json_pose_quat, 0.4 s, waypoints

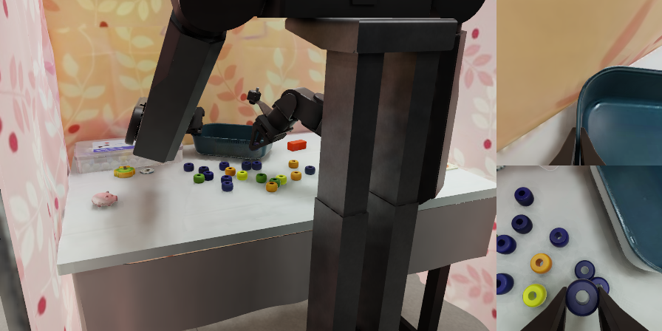R 364 -16 76, 52 39 -76, 56 -83 -4, 26. L 624 69 57, 56 -57 -60, -61 -77 17, 3. Camera -578 382 391, 87 -35 -34, -37 -93 1
{"right": {"position": [0.364, -0.016, 0.076], "rotation": [0.118, -0.899, -0.270, -0.325], "gripper": 0.026}, "left": {"position": [0.624, 0.069, 0.057], "rotation": [0.217, 0.856, -0.256, 0.393], "gripper": 0.003}}

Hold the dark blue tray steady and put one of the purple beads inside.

{"right": {"position": [0.429, -0.023, 0.101], "rotation": [0.133, -0.865, -0.363, -0.321], "gripper": 0.012}, "left": {"gripper": 0.000}}
